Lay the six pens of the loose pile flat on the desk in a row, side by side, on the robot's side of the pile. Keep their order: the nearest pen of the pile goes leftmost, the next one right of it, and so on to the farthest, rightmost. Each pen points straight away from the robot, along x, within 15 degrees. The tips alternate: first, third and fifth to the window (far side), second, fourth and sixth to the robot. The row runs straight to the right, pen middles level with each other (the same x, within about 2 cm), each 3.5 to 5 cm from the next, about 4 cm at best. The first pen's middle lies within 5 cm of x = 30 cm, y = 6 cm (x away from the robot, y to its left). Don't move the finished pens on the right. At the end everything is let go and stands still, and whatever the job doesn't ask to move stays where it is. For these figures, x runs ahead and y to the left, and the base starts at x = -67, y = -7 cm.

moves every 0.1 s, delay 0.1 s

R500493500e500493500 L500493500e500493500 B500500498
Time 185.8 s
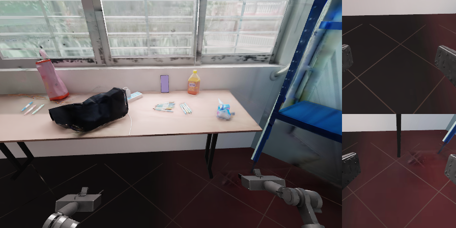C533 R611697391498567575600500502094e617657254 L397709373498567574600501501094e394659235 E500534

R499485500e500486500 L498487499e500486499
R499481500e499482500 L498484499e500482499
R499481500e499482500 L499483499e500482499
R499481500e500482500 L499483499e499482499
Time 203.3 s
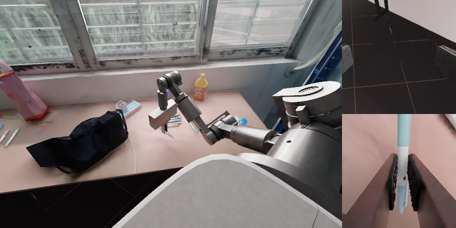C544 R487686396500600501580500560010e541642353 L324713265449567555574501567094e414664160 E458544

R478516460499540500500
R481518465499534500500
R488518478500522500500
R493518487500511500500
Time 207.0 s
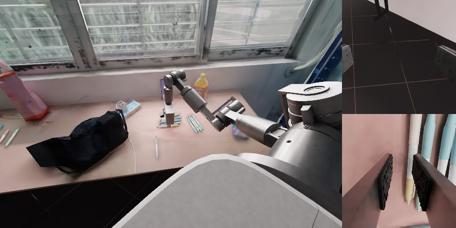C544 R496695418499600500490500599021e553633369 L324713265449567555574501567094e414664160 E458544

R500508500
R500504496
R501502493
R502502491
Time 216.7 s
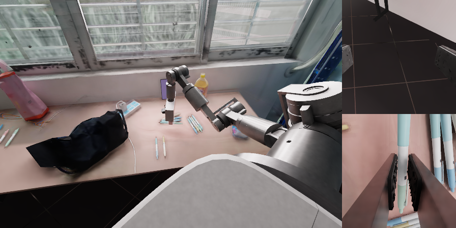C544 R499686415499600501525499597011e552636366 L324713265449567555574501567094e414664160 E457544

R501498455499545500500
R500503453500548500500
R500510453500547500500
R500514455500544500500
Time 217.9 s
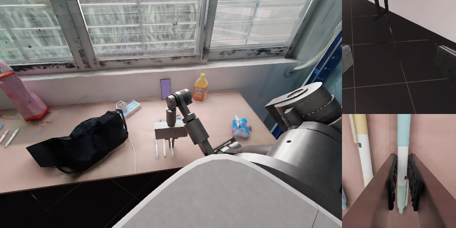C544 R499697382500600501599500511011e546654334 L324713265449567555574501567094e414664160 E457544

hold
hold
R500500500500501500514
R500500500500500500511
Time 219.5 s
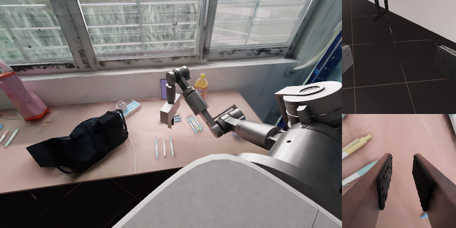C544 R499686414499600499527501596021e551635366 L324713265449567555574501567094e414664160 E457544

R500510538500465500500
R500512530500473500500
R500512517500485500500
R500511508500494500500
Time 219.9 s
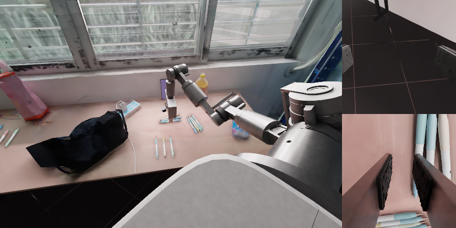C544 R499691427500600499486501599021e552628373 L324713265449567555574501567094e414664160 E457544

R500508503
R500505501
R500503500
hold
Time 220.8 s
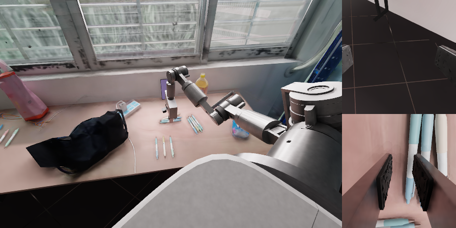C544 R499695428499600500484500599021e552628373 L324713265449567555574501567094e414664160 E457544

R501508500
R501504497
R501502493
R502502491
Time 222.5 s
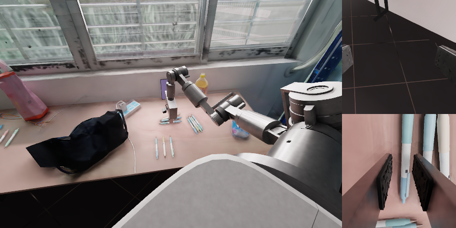C544 R499694428500600500485500599021e552629373 L324713265449567555574501567094e414664160 E457544

R500507501
R500507500
R500507500
R500508500
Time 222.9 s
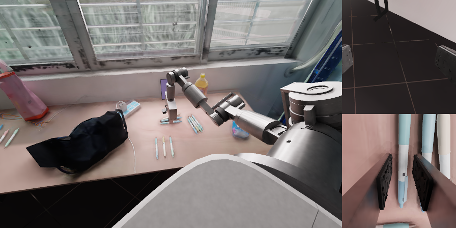C544 R499696429499600500485500599021e552629373 L324713265449567555574501567094e414664160 E457544

R500505499499500500485
R500501499499500500485
hold
hold
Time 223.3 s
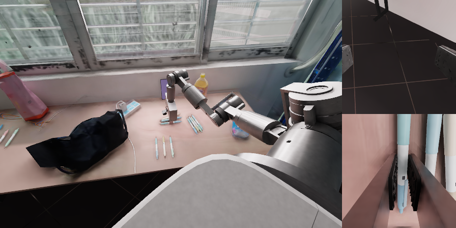C544 R499698428500600499485500599010e551629373 L324713265449567555574501567094e414664160 E457544

hold
R500499500500500500504
R500496500
R500493500
R501486498500497500500
R501481495501495500500
R504479486501486500500
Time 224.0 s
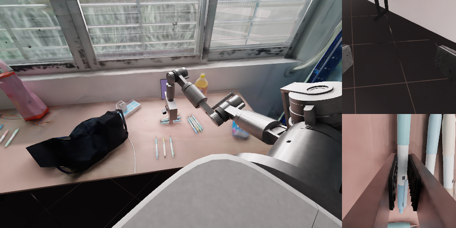C544 R499693427499600500481500598010e553629373 L324713265449567555574501567094e414664160 E457544

R506480477500477500500
R510486467499468500500
R511490460500461500500
R514498454500456500500
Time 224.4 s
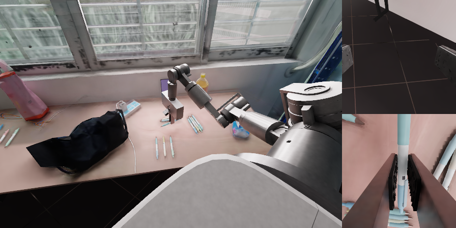C544 R501685414499600500438499578010e561632371 L324713265449567555574501567094e414664160 E457544

R514503452500453499500
R514510454500455499500
R513513456500458500500
R512516462500465500500
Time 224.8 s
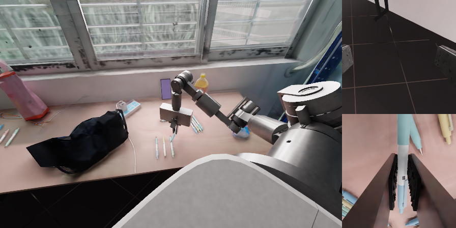C544 R506688395499600500402499521010e572637368 L324713265449567555574501567094e414664160 E457544

R509518469500471499500
R506517481500481499500
R504516489500490500500
R502511495500496500500
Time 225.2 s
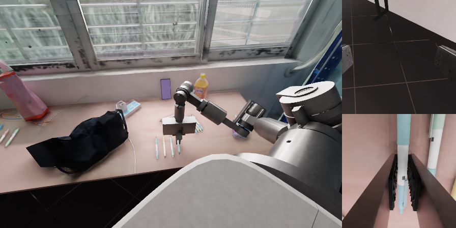C544 R509695386499600500400499491010e579639365 L324713265449567555574501567094e414664160 E457544

R501507498
R500503500
hold
hold
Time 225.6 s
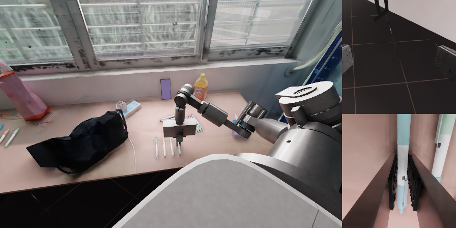C544 R509697385500600500400500490010e581640364 L324713265449567555574501567094e414664160 E457544

hold
R503500500
R505500499
R504500499500500500514
R501500500500500500511
R500495500
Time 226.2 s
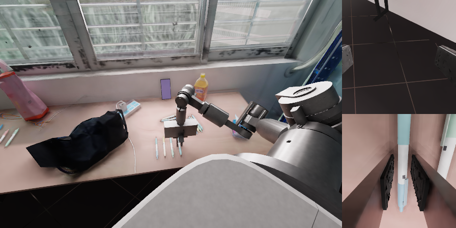C544 R511698385500600500401500490022e581640364 L324713265449567555574501567094e414664160 E457544

R500490500
R499481506500505500500
R497475514500511500500
R493474530500523500500
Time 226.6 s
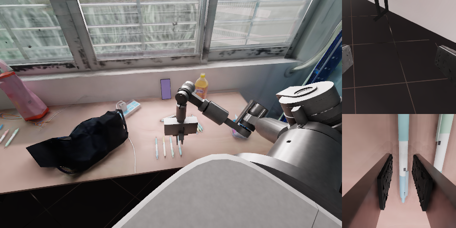C544 R510691387500600500400500498021e578638366 L324713265449567555574501567094e414664160 E457544

R490475543500534501500
R486484555500543501500
R484492563500549500500
R484500564500550500500
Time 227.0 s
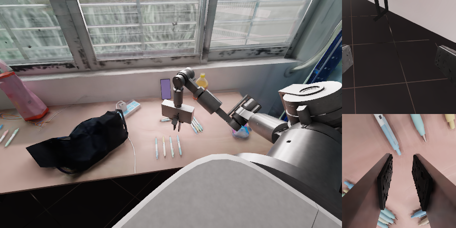C544 R506685410500600499418501558021e567632372 L324713265449567555574501567094e414664160 E457544

R484505562500549501500
R486510551500540500500
R488512542500532500500
R492513525500519500500
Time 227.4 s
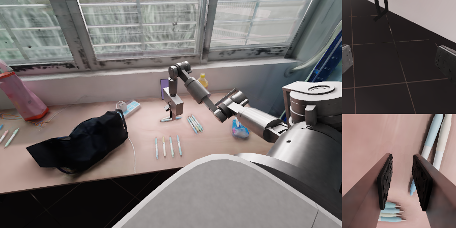C544 R501689432500600499468501595021e554626376 L324713265449567555574501567094e414664160 E457544

R496512511500508500500
R498509503500503500500
R500506501
R500503500
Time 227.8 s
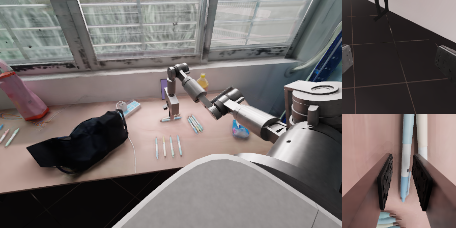C544 R500693435500600499474500597021e550623377 L324713265449567555574501567094e414664160 E457544

Re497503497
hold
hold
hold
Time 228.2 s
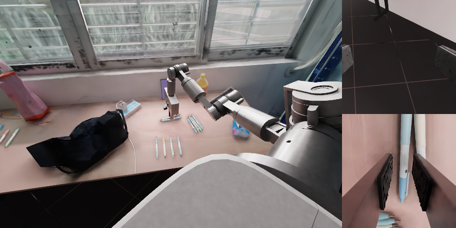C544 R500693435500600500475500597021e549624376 L324713265449567555574501567094e414664160 E457544

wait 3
R501504499
R502507498
R501508499
R500508500
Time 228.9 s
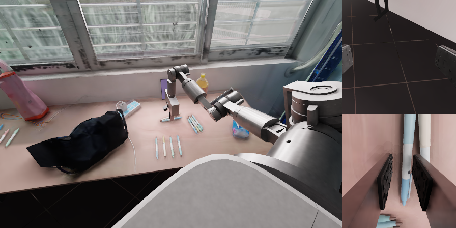C544 R500695435500600500475500597021e549625376 L324713265449567555574501567094e414664160 E457544

R500508499
R500507498
R500504499500501500486
R500501500500501500486
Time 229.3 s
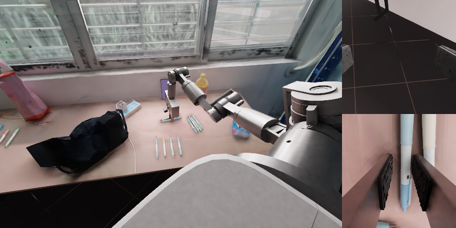C544 R500698434500600500475500597010e549625375 L324713265449567555574501567094e414664160 E457544

hold
hold
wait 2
R500496500
R500493500
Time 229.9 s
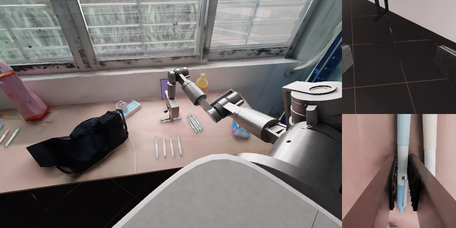C544 R500698434500600499475501597010e550626375 L324713265449567555574501567094e414664160 E457544

R501486498501503501500
R503481495501506500500
R507479484500516500500
R512480472499526500500
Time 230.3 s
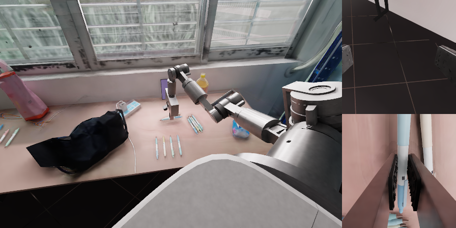C544 R501690431499600500488500599010e552628373 L324713265449567555574501567094e414664160 E457544

R517486461500537500500
R520492453500545500500
R524500447499549500500
R523504444499552500500
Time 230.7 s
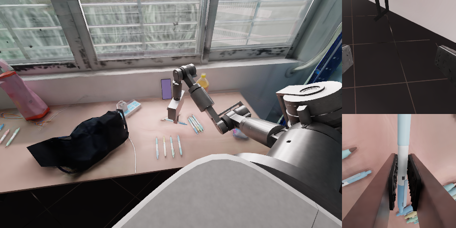C544 R509685413499600501552500586010e558639362 L324713265449567555574501567094e414664160 E457544

R522511444499550500500
R521515446499548500500
R518518455499540500500
R515519462500532500500
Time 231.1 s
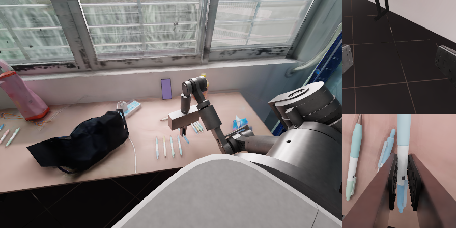C544 R518690391499600500595501531010e561652344 L324713265449567555574501567094e414664160 E457544

R510518475500521500500e498515465
R505516486499511500500e498509476
R501511494499505500500
R500507498
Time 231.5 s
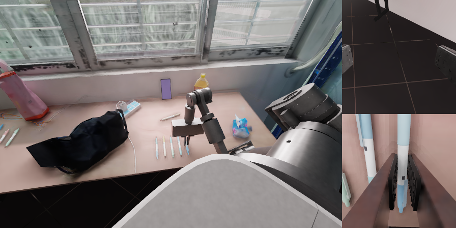C544 R520697384499600500599501510010e561657333 L324713265449567555574501567094e414664160 E457544

R500504500
hold
hold
hold
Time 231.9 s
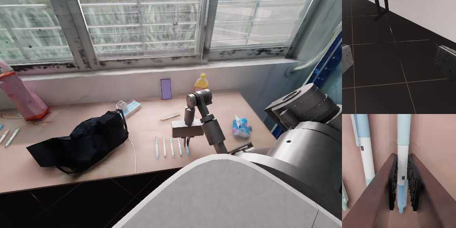C544 R520698384499600500599501510010e561657332 L324713265449567555574501567094e414664160 E457544

R502499500
R504499500
R503500500500500500511
R501501500500500500512
R500496500500500500505
R500491500
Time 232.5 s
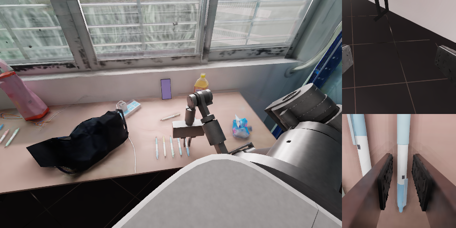C544 R521698384499600500600501510021e561657333 L324713265449567555574501567094e414664160 E457544

R499484504500496500500
R497478509500492500500
R493476520501482500500
R489476528501474500500
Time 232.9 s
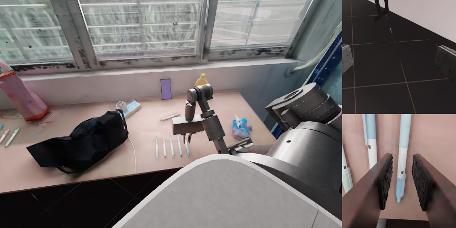C544 R519689388499600500597501525021e560653341 L324713265449567555574501567094e414664160 E457544

R486481539501466500500
R483487546500458500500
R481492552500453500500
R479496556501451500500
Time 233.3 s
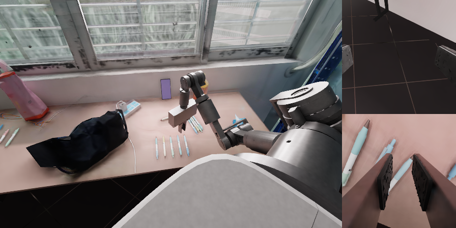C544 R512684406499600499564501577021e559643358 L324713265449567555574501567094e414664160 E457544

R480498557501451500500
R480499555501451500500
R481503550501456500500
R482507546500460500500
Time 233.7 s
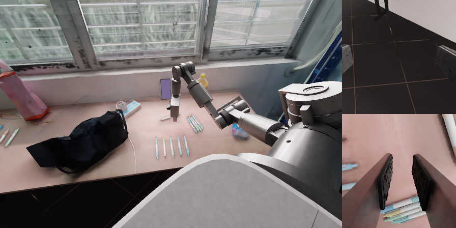C544 R504686428500600500496500600021e554629373 L324713265449567555574501567094e414664160 E457544

R485510536500469500500
R488510528501476500500
R493511516500486500500
R496510508500494501500
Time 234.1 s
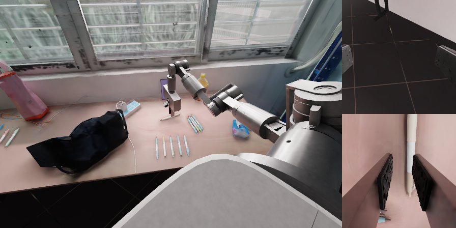C544 R500691440500600500460500592021e548620379 L324713265449567555574501567094e414664160 E457544

R498508502
R500506500
R500503500
Re495501498
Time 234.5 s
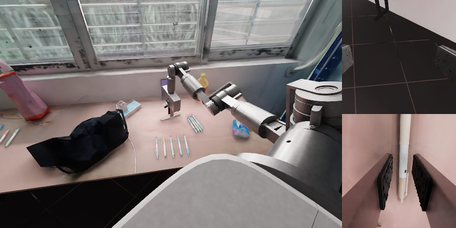C544 R499693441499600500458500591021e547619379 L324713265449567555574501567094e414664160 E457544

Re495501498
hold
hold
hold
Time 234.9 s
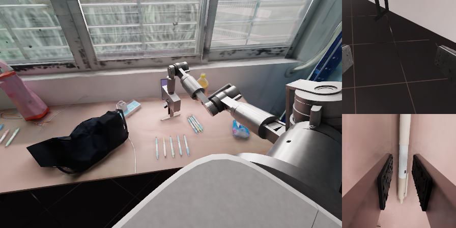C544 R499693441499600500458499591021e546619379 L324713265449567555574501567094e414664160 E457544

hold
R501503500
R501507500
R501508500
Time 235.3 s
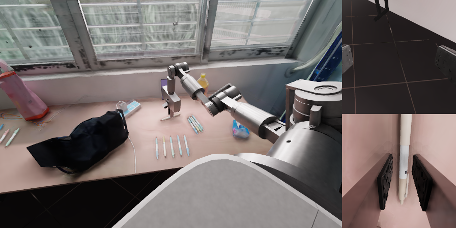C544 R499694441499600500458499591021e546620379 L324713265449567555574501567094e414664160 E457544

R500508500
R500508500
R500508500
R500504500500501499486
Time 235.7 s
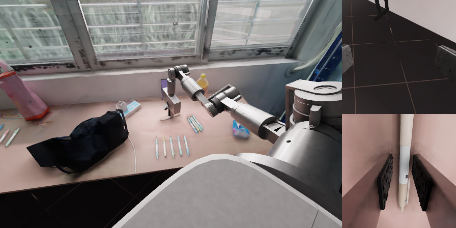C544 R499697441499600500458499591021e546620378 L324713265449567555574501567094e414664160 E457544

R500500500500501499486
hold
hold
hold
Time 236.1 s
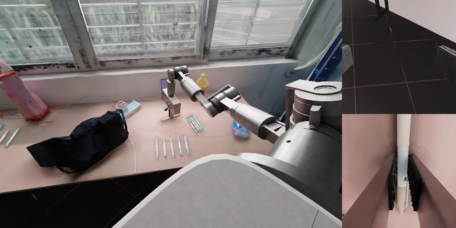C544 R500698441500600500458500591010e545620378 L324713265449567555574501567094e414664160 E457544

R500500500500500500504
R500496500
R500492500
R501486498500498501500
R503482496500497501500
R509480487500491500500
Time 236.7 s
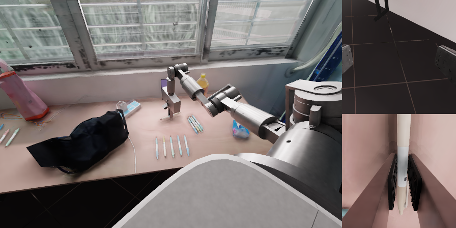C544 R500692440499600500456499590011e548621378 L324713265449567555574501567094e414664160 E457544

R514480477500485499500
R521486467500479500500
R526491460500475500500
R531498453499471499500e540528481
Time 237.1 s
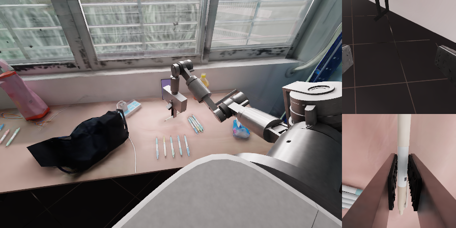C544 R507685427499600500431499573011e560629374 L324713265449567555574501567094e414664160 E457544

R532501449500468499500e543526479
R533504447500468500500
R534505447500467500500
R532510451500470499500
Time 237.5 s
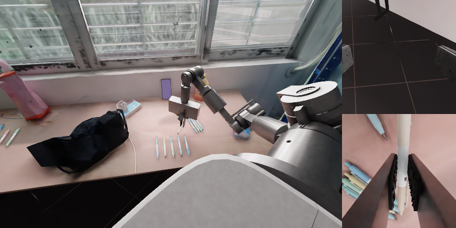C544 R520686405499600500405499531011e578637366 L324713265449567555574501567094e414664160 E457544

R530514455500472499500
R525517463499477499500
R520518469499481499500
R513517481500488500500
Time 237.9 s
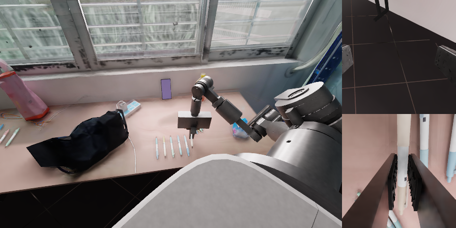C544 R530692389500600500400499496011e593641359 L324713265449567555574501567094e414664160 E457544

R507516489500494500500
R503511495
R501507499
R500503500
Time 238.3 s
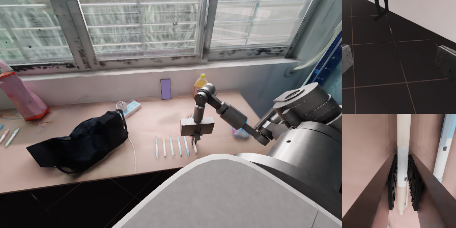C544 R531697387499600500400499490011e598642356 L324713265449567555574501567094e414664160 E457544

hold
hold
hold
R500500501500500500514
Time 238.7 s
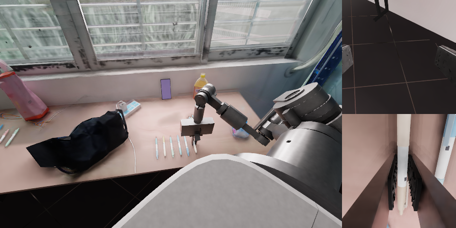C544 R531697387499600500400499491011e598642356 L324713265449567555574501567094e414664160 E457544

R500501500500500500511
R500495500
R500489500
R500478500
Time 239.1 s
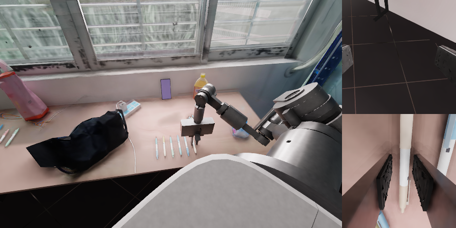C544 R532696386500600499401500490021e597641357 L324713265449567555574501567094e414664160 E457544

R499468500
R496460500
R493454499
R490452498
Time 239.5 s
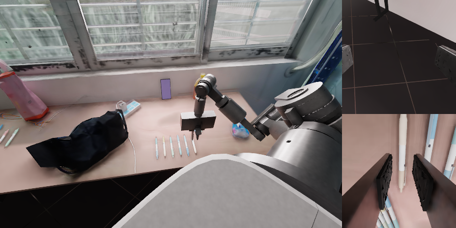C544 R531680386500600499400500490021e592638362 L324713265449567555574501567094e414664160 E457544

R488452497
R487458496
R487463497
R492479498e493484516 Le500500500
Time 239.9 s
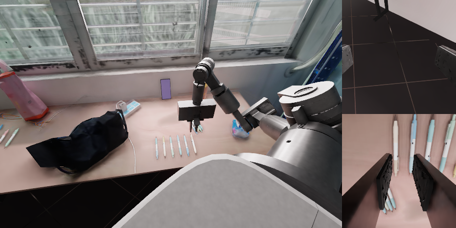C544 R526662384500600499400500490021e583633370 L324713265449567555574501567094e414664160 E457544

R496488499e503485514
R498489500
R497492500
R499498500
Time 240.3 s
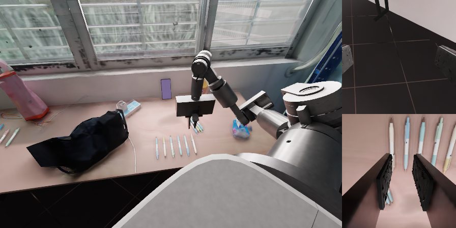C544 R525657384500600500400500490021e580630374 L324713265449567555574501567094e414664160 E457544

hold
hold
hold
hold
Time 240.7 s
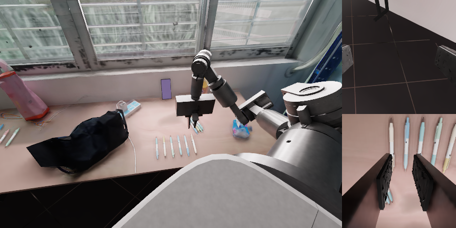C544 R525657384500600500400500490021e580629374 L324713265449567555574501567094e414664160 E457544

hold
hold
hold
hold
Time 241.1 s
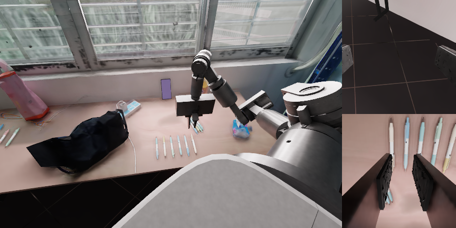C544 R525657384500600500400500490021e580629374 L324713265449567555574501567094e414664160 E457544

hold
hold
hold
hold
